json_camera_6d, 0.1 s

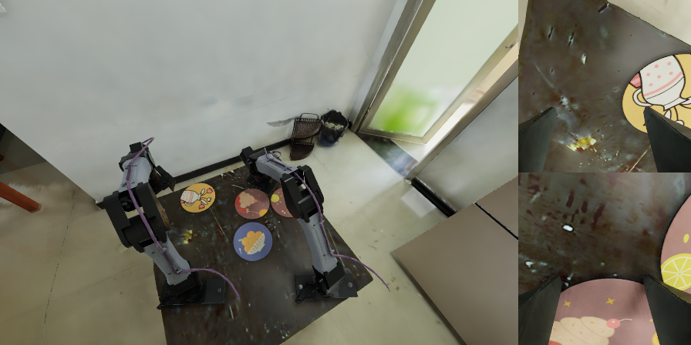R 13 78 967, 23 34 91, 80 47 -37, 81. L -402 97 841, -24 45 86, 61 -62 49, 86. Camera 827, 1 -62 -79
{"right": {"position": [0.013, 0.078, 0.967], "rotation": [0.553, -0.817, 0.162, 0.801, 0.468, -0.373], "gripper": 0.081}, "left": {"position": [-0.402, 0.097, 0.841], "rotation": [-0.754, -0.644, 0.127, 0.611, -0.618, 0.494], "gripper": 0.086}}

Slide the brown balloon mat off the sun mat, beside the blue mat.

{"right": {"position": [-0.012, 0.097, 0.956], "rotation": [0.649, -0.751, 0.124, 0.715, 0.546, -0.437], "gripper": 0.083}, "left": {"position": [-0.400, 0.096, 0.842], "rotation": [-0.749, -0.649, 0.133, 0.619, -0.613, 0.492], "gripper": 0.086}}
